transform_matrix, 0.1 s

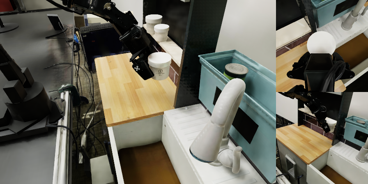R 320 -81 130, 49 -30 -82, -52 -85 0, 43. Camera 198 -449 360, 19 77 -61, 96 -26 -4
matrix: 0.699 -0.519 0.492 0.320 -0.426 -0.855 -0.296 -0.081 0.575 -0.003 -0.818 0.130; gripper: 0.043

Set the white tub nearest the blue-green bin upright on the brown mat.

matrix: 0.697 -0.536 0.477 0.305 -0.441 -0.844 -0.304 -0.134 0.566 0.001 -0.825 0.100; gripper: 0.000
